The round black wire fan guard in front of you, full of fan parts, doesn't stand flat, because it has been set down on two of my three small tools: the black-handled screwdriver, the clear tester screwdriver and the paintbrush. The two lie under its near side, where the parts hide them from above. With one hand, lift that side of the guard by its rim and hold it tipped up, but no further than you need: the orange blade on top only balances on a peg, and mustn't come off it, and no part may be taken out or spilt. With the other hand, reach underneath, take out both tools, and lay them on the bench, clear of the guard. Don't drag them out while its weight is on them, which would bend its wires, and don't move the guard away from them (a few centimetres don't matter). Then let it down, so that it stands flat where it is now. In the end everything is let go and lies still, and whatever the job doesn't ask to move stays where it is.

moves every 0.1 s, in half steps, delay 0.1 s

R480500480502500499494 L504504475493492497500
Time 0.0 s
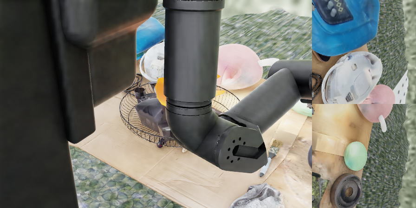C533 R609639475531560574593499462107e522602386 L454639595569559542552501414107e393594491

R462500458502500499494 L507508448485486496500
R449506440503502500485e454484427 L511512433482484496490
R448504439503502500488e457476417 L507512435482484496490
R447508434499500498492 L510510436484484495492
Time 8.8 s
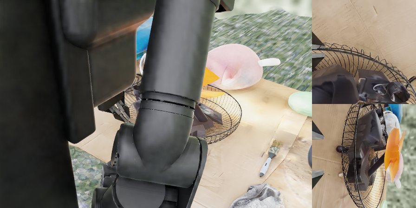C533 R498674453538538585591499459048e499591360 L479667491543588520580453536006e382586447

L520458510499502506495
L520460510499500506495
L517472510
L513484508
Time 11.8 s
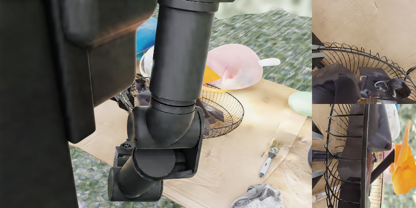C533 R507683482545533583588500452048e503603393 L482660492538591518583458537005e384589450

R503500515e508502521
R505500516e512504523
R503498518
R504498512
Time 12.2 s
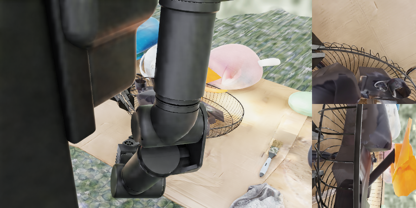C533 R508683485545533583588500452048e505603395 L482660492538591518583458537005e384589450

R501498504
hold
Re500500510
Re500500510
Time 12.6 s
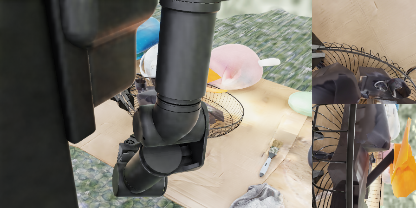C533 R508683486545533583588500452048e506603396 L482660492538591518583458537005e384589450

hold
hold
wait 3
R500504500
R500506500
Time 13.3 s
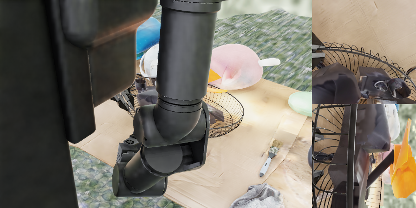C533 R508683486545533583588500452048e506603396 L482660492538591518583458537005e384589450

R500508500
R501508502e496500532
R501508502e503500535
R500500500500500500500
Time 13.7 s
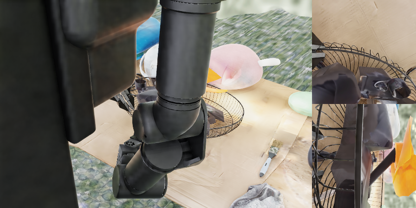C533 R508684486546532583587501451048e506603399 L482660492538591518583458537005e384589450

R500500500
hold
hold
R499500498500500500460
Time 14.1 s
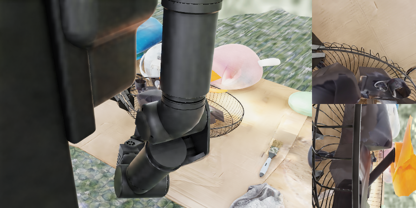C533 R509684486546532583587501451048e507604400 L482660492538591518583458537005e384589450

R499500498500500500460
R499500498500500500464
R499500498500500500483
R499500498500500500484
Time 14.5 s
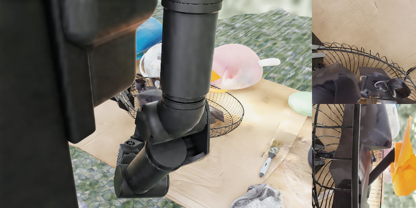C533 R509683486546532583587501451017e507604399 L482660492538591518583458537005e384589450

R499500498500500500484
R487496475500498500484
R472492451500496500490
R463492435500490500490
R460492435500486500490
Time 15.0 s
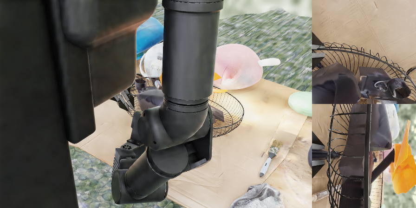C533 R505682480544532584588501453017e508603394 L482660492538591518583458537005e384589450

R462492434498486501490
R475494459500490503490
R465494469501482502490
R449490468502472499490
